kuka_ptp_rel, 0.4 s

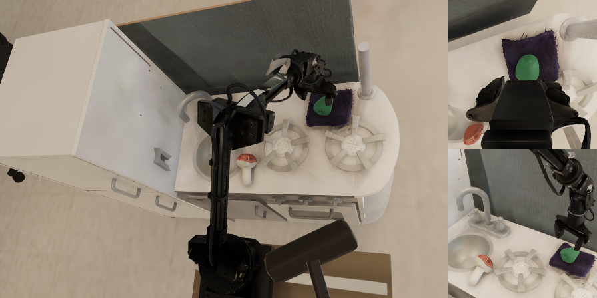R joints -18 48 -9 3 51 -4, 397 -123 86, 2 1 -100, -27 -96 -1, 52. Camera 3 -244 845, 30 39 -87, 13 -92 -37

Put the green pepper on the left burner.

PTP_REL {A1 -0.87, A2 0.19, A3 -0.29, A4 0.10, A5 -0.29, A6 0.47}
